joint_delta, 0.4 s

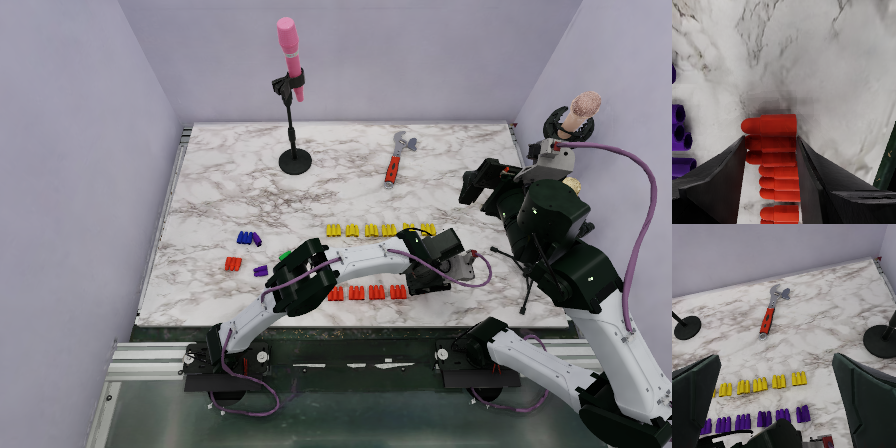R joints 33 45 73 -38 35 17, 242 -251 403, 99 -4 -15, -7 -98 -18, 87. L joints -70 134 112 -44 7 17, 175 -182 28, 4 -40 -91, -100 -4 -3, 36. Camera -174 46 947, 51 -1 -86, -1 -100 0

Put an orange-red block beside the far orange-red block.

R500500500500500500501 L497507496515521504485
